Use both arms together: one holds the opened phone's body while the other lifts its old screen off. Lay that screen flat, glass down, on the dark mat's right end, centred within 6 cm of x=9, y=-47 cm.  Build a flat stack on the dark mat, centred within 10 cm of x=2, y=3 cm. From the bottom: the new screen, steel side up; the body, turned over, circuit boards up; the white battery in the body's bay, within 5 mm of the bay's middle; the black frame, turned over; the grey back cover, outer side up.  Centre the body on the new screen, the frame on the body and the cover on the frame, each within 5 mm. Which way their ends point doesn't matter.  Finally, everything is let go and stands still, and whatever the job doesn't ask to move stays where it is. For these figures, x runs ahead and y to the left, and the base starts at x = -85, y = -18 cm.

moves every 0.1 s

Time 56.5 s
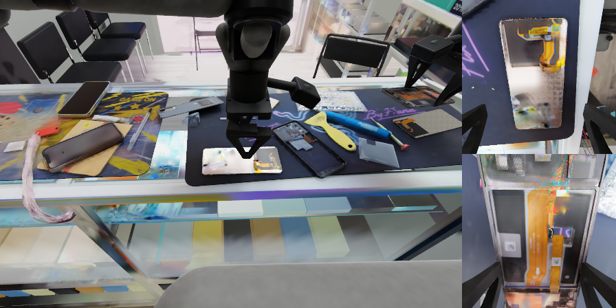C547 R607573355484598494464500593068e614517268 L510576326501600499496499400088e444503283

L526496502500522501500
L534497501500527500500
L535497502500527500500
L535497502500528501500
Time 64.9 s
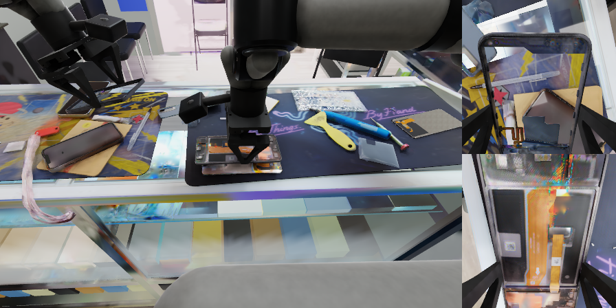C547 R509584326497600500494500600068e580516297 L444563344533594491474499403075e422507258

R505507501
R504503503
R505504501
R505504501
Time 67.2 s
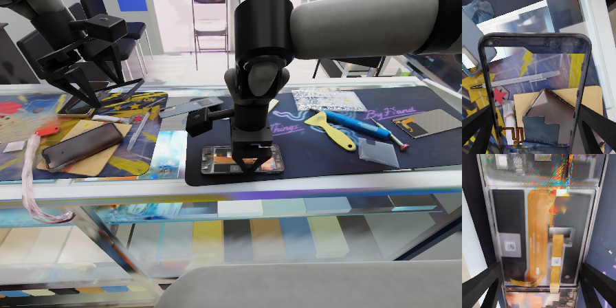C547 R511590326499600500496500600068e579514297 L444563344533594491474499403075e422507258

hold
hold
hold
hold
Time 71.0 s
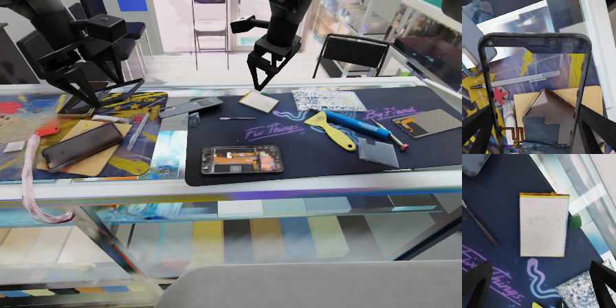C547 R525574374487598512555497583089e568510299 L444563344533594491474499403075e422507258

R498518510499504502500
R495517503
R496512501e495502501
R497508500e494499500
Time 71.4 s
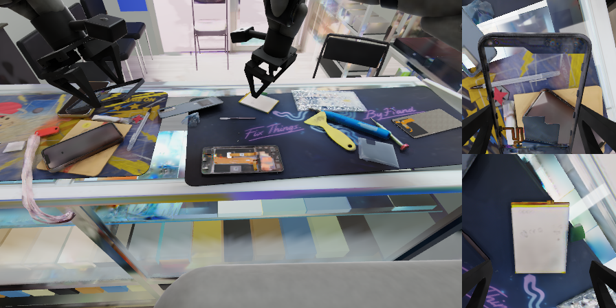C547 R524581376485598510557500582089e566513301 L444563344533594491474499403075e422507258

R499502500
R499497501
R499498500
hold
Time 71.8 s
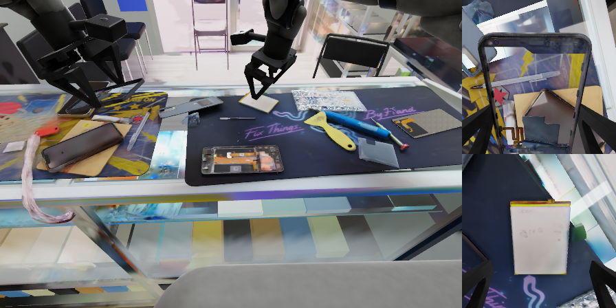C547 R524581376486598511557499582089e565513300 L444563344533594491474499403075e422507258

hold
R500502500500499500495
R501504499500499500495
R503508498500499500490
R503513496499499500493
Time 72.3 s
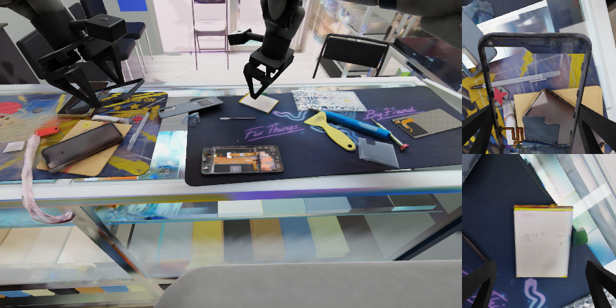C547 R523581376485598512555498583079e565513301 L444563344533594491474499403075e422507258

R504515497
R504517498
R501513498
R501509498
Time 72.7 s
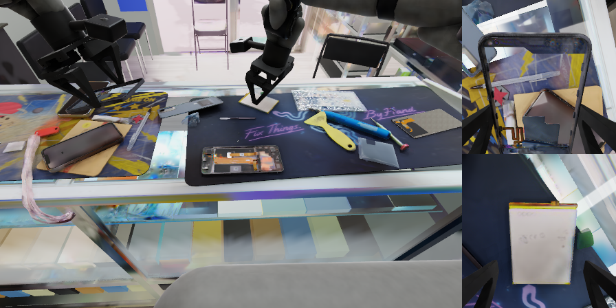C547 R524585376485598511555499583077e566515301 L444563344533594491474499403075e422507258

R500509499
R501510500
R500511499
R500509499
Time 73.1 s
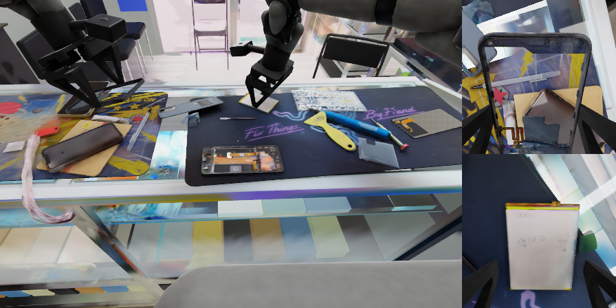C547 R524588376485598511555499583077e567517302 L444563344533594491474499403075e422507258

R500507499
R500505499
R501504499
R501504499
R500504499
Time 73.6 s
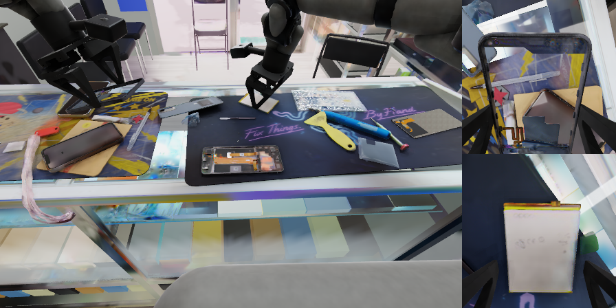C547 R524589376485598511555499583077e567517302 L444563344533594491474499403075e422507258

R500503499
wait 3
R500502500
R499503500
R500503500500500500495
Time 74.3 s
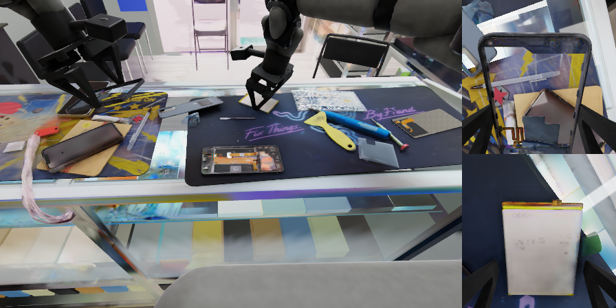C547 R524590376485598511555499583077e567518302 L444563344533594491474499403075e422507258

R500503501500500500495
R500502501501500500490
R500501500501500499490
R499500500500500500490
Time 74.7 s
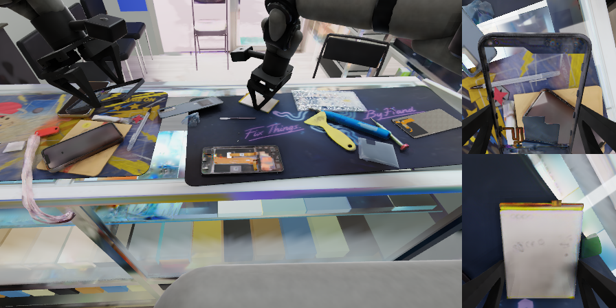C547 R524591376486598511556499583064e567518302 L444563344533594491474499403075e422507258

R499500500500500500490
R500500500500500500495
R500500500500500500495
R500500500500500500495
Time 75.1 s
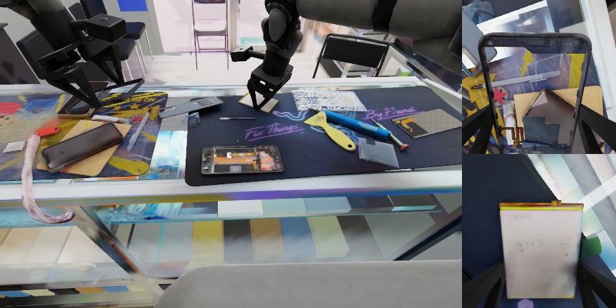C547 R524591376486598511556499583064e567518302 L444563344533594491474499403075e422507258

R500500500500500500505
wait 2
R500496500
R500491500
R499482497
R498474495500498500500
R493473482501492500500
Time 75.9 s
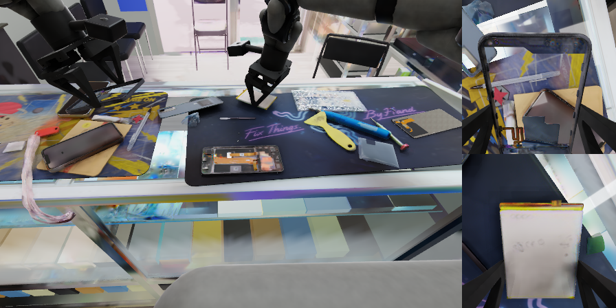C547 R522585373484598510552500585064e568515301 L444563344533594491474499403075e422507258

R492477471501488500500
R488486455501484500500
R486490448502481500500
R484492443502479500500
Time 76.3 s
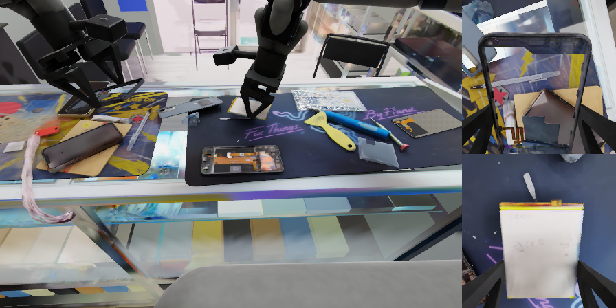C547 R516582353482598505530500595064e577508294 L444563344533594490474499403075e422507258

R485492444502479500500
R486493446502479500500
R484494446502480500500
R487501459501485500500e510498493
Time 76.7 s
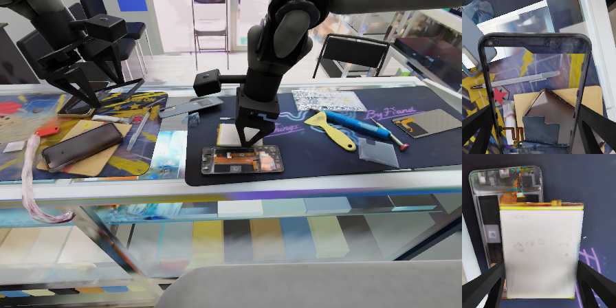C547 R509580331481598501501499600064e583504288 L444563344533594490474499403075e422507258

R489507471501489500500e507505500
R494513488501495501500
R497515497
R500512500
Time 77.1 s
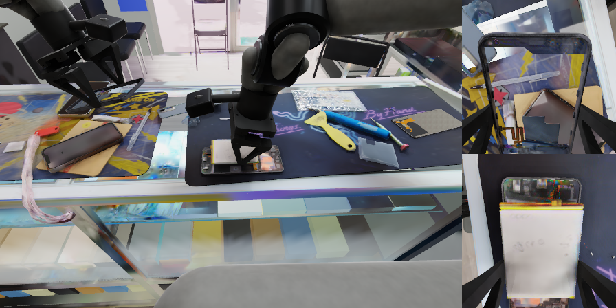C547 R507585326481598500495499600064e584506289 L444563344533594490474499403075e422507258

R499507500
R499501501
hold
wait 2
R499502501
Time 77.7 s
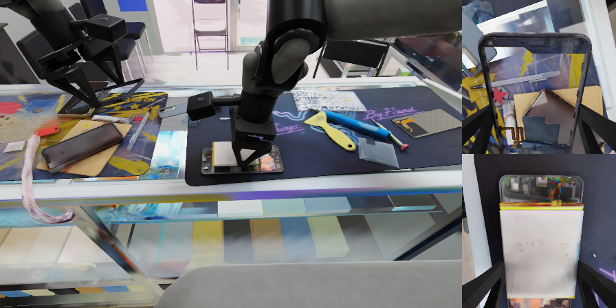C547 R507586326480598501495498600064e584507290 L444563344533594490474499403075e422507258

R499503500
R500505499
R500506499
R500505499
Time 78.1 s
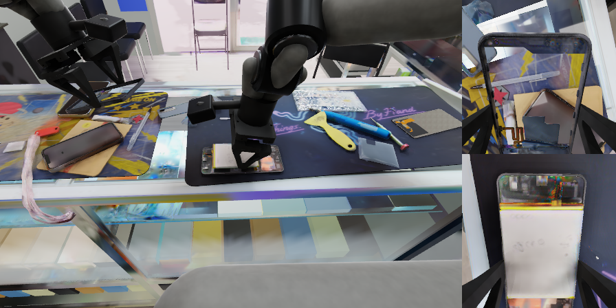C547 R508587326481598501495498600064e584508290 L444563344533594490474499403075e422507258

R499504499
hold
hold
hold
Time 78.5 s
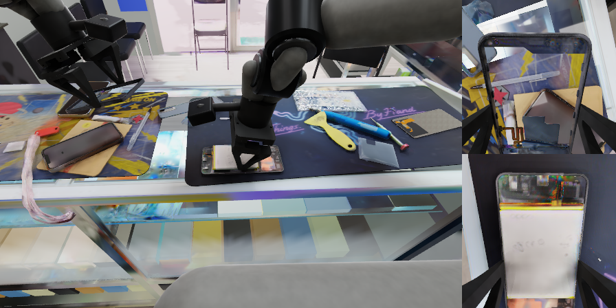C547 R507588326481598501495498600064e584508290 L444563344533594490474499403075e422507258

hold
R500500500500500499514
R500500500500500499511
R500500500500500500507
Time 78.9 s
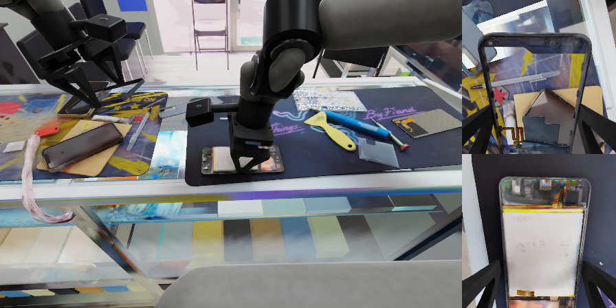C547 R507588325481598501494498600074e583508291 L444563344533594490474499403075e422507258

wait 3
R501497500
R500495500
R500487500500500496505
R501480500500500493505
R500473502501500490511
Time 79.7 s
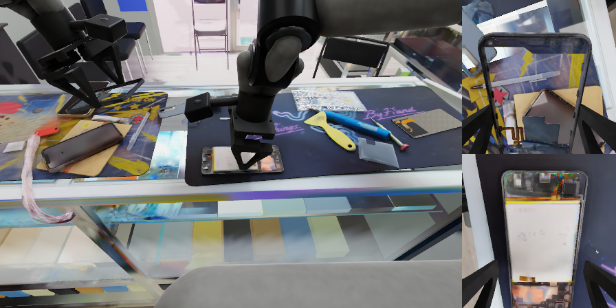C547 R508584325487599500495499600079e581504290 L444563344533594490474499403075e422507258

R499473500500499489509
R498478501501499491509
R498484501501499493505
R499492501500500496500
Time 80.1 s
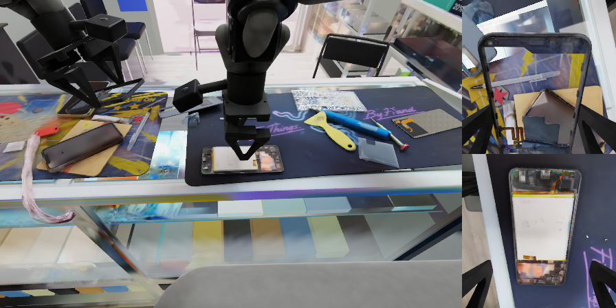C547 R508576325498600500494499600089e574498288 L444563344533594490474499403075e422507258

R500496501
hold
hold
R502498501500500504500
R504496502500500507500
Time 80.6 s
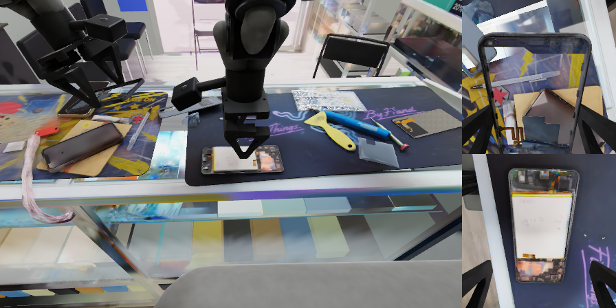C547 R508576326497600501494499600089e576498287 L444563344533594491474499403075e422507258

R508492506500501516500
R510490508499501523500
R516489510499502527500 L503499500500499499500
R517488511499502529500 L506498499500499497500
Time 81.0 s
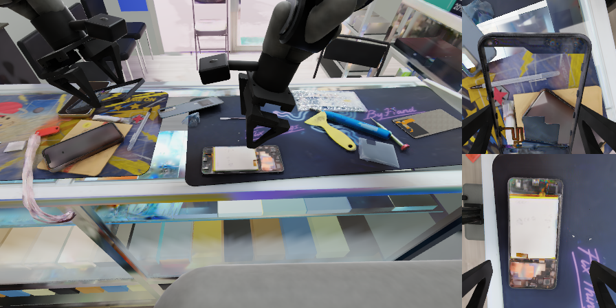C547 R511572328466594500493498600089e592502280 L445563344534594490474500403075e422507258

R517487511499502529500 L520495498499498490500
R518487511498503529500 L532492498498497484500
R517487510498502529500 L543490497497496478500
R517488509498501529500 L547488497497494474500
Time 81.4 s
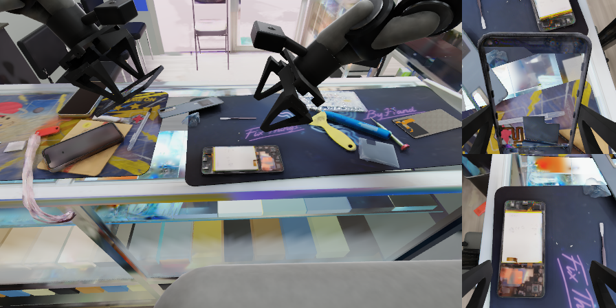C547 R516566333431572499495497600089e607509269 L459559343557581489478503403075e421508258

R517488509498501529500 L551487496496494473500
R517488510498502529500 L550487496496494473500
R519488511499502528500 L549487496496494473500
R518488510499501528500e513524496 L549489495495494473500
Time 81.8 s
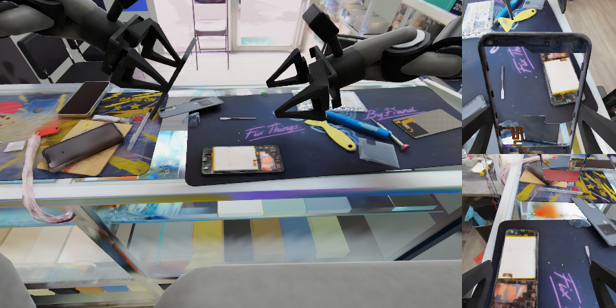C547 R520559336408539498496497600089e614516264 L480552342585553492488505401075e420510258

R517488511498501528500e511526500 L549489495495495473500
R516491510498501528500 L550488496496495472500
R508496507498501522500 L550488496496495473500
R498495506499501516500 L550489495496495474500
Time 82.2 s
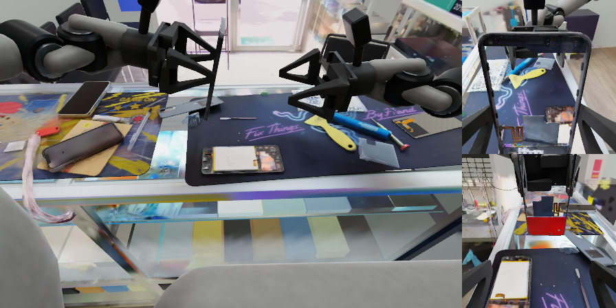C547 R525556340400506499499499600089e617525266 L498546341598517498498503400075e419515260

R489494503500500509500 L545491496497497480500
R484495501500499504500 L540494496498499486500
R488497501 L526497499499499493500
R493498501 L518498498499500496500
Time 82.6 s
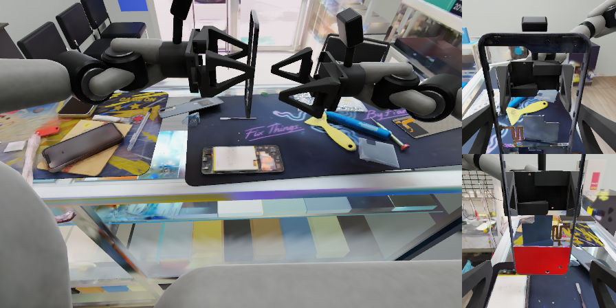C547 R521555340400500499499499600089e616528268 L511544340600501500500502400075e420519265

R497498501 L508500500
R498499500 L505500499
L503500499
L502499499
L502500499
L502499499
L502500499
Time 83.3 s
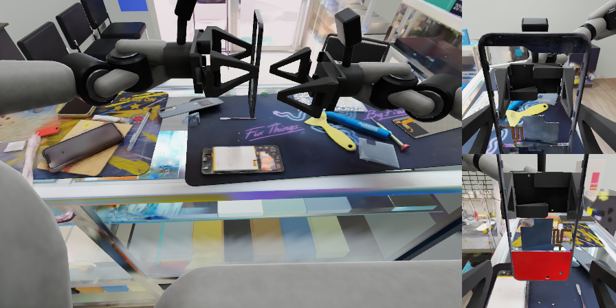C547 R520555341400500499499499600089e616528268 L513544340600500501501501400075e420520266

hold
hold
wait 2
R497499500
R493498500501501500500
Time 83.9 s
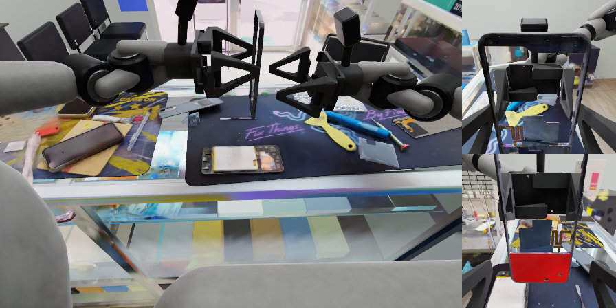C547 R520555341400500499499499600089e616528269 L513544340600500500500501400075e420520266

R488498500
R487498499
R488498499
R493498499
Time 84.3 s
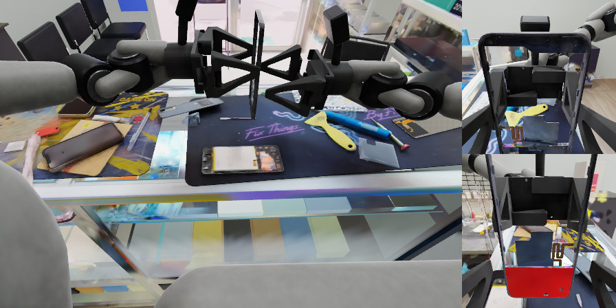C547 R515554341400499500500498600089e615529270 L513544340600500500500501400075e420520266

R494500499
R494500500
R492500499
R492500499
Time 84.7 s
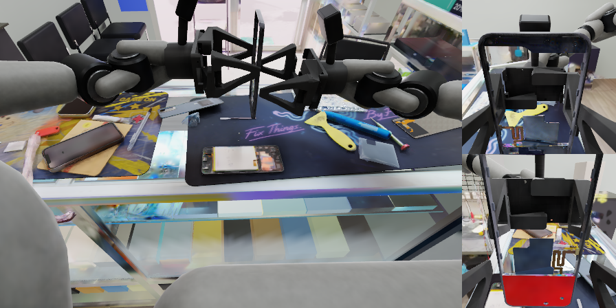C547 R513553341400499500500498600089e615530272 L513544340600500500500501400075e420520266

R493501499
R495501499
R497501499500500500495
R499501499500500500495
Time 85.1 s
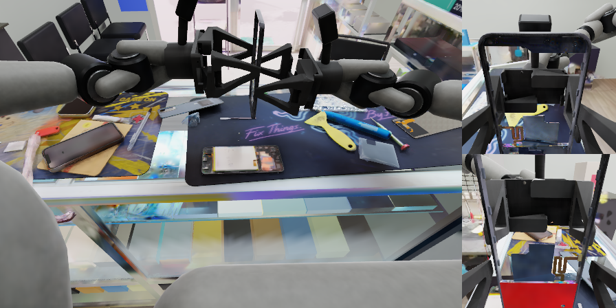C547 R511553341400499500500498600086e614530273 L513544340600500500500501400075e420520266

R500501499500500500490
R500501499499500500490
R500501499500500500490
R500500500500500500490
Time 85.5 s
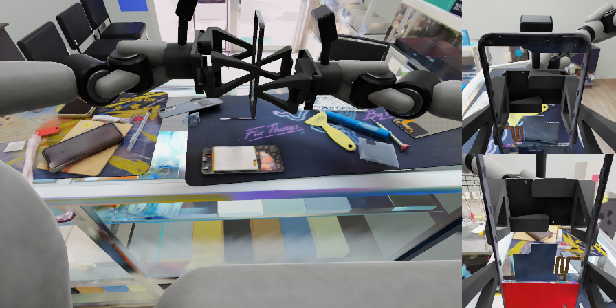C547 R511554341400499500500498600075e614530273 L513544340600500501501501400075e420520266

R500500500500500500490
R500500500500500500495
R500500500500500501495
R500500500500500500495
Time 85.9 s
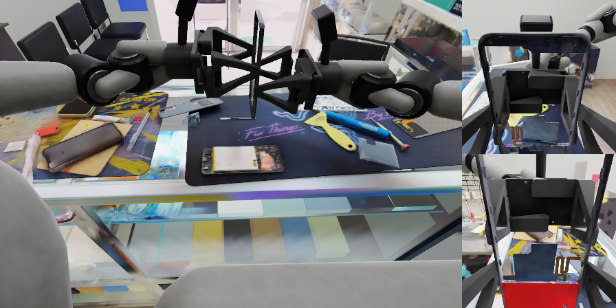C547 R511554341400500500500498600075e614530273 L513544340600500501501501400075e420520266

R500501500499500500505
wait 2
L500500500500500501514
L500500500500500501510
L500500500500500500506
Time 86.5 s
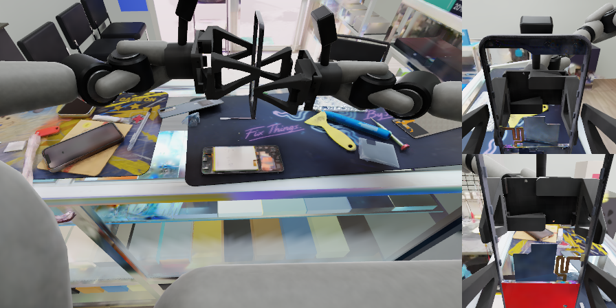C547 R511554340400500500500498600075e614530272 L513544340600500501501501400084e420520266

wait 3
L494500500
L489500500
L478502503499500504506
L468505507498499507506
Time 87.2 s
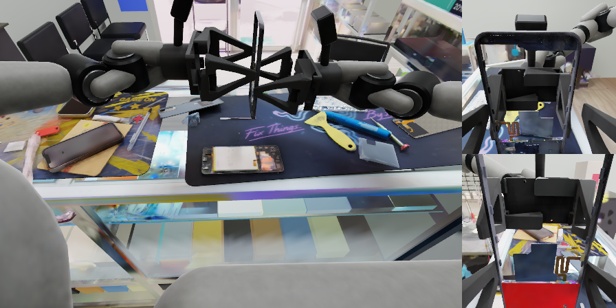C547 R511554340400499500500498600075e614530272 L509546339600502498498499400086e420519265

R500502499500500496500 L463512515495497516505
R500504497500500493500 L466511518493497522500
R500507495501500484500 L471511519493498526500
R499512492501499477500 L473513521493498527500
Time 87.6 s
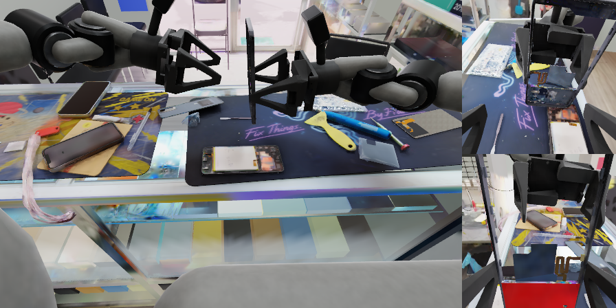C547 R510557339401514498498500600075e614526272 L495552346595532501505488401088e421513263

R501512492502500473500 L475514521492498527500
R501512491502500472500 L478513519492499527500
R501513491502500471500 L477513520492499527500
R501512492502499471500 L477513521492499527500
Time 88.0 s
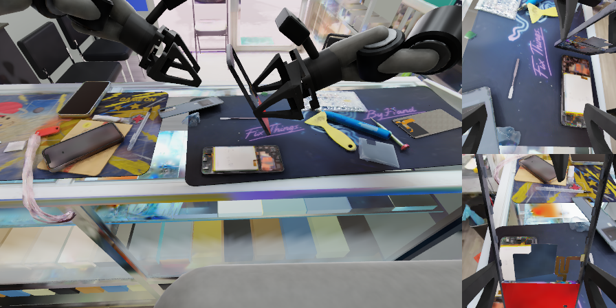C547 R512563336415552500499499600075e611516270 L485559354575566496514478403088e426510270

R498512490502498471500 L478513520491499527500e520498528
R497512489502498471500 L479512520491499526500e524498529
R498512490502498471500e481487518 L479513520491499526500
R498512490502498472500e477488521 L477517519491499527500
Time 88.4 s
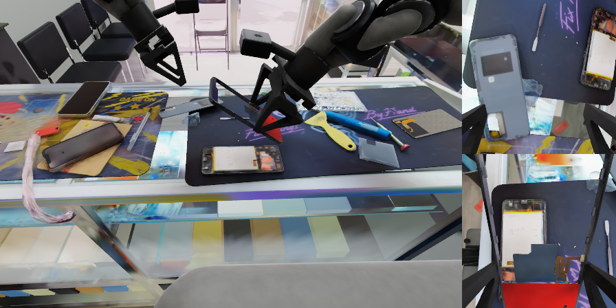C547 R513569332443582500498499600075e604509275 L474565362546588487525474407088e437509281

R497511490501498472500 L480515518491499526500
R498511490501498471500 L481514518491499526500
R498511492502499472500 L486517513493499521500
R498512491501499472500 L492520508494499515500
